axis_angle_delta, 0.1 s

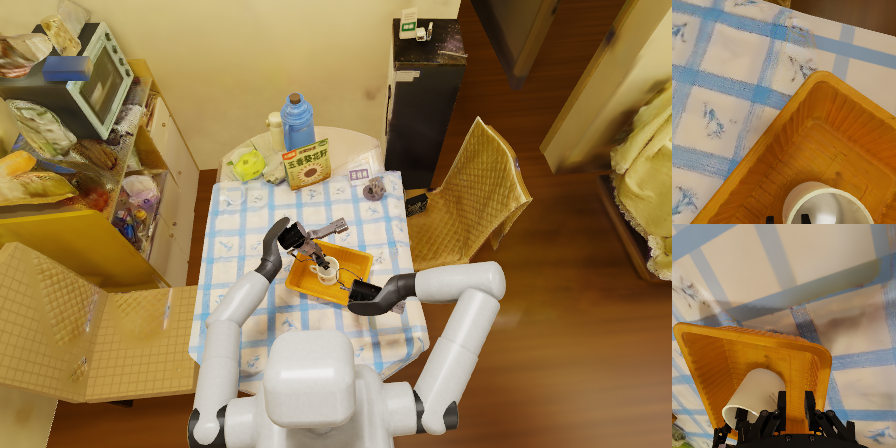R 401 -106 123, 36 8 -93, -88 37 -31, 17. L 559 -19 79, 11 -38 -92, -95 -31 1, 26. Camera -94 -47 1373, 53 -2 -85, -7 -100 -3

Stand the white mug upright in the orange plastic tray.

right gripper: 1.8
left position: -0.2 1.3 3.1; rotation: 0.95 -0.21 0.23 0.3; gripper: 2.6
